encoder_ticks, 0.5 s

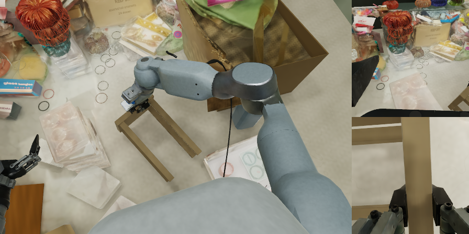R joints 8 77 -71 56 10 -11 -52, 562 32 186, 6 27 -96, 88 43 18, 23. L joints 100 -63 -74 -135 -40 34 25, 417 337 536, 94 -24 -26, -25 -97 1, 101. Camera 90 0 1186, 36 -11 -93, -30 -96 0
2142,2928,1240,2684,2162,1921,1451,23,3189,1326,1205,512,1594,2439,2332,101

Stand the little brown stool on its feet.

2147,2928,1241,2693,2162,1919,1455,0,3189,1326,1205,512,1594,2439,2332,101
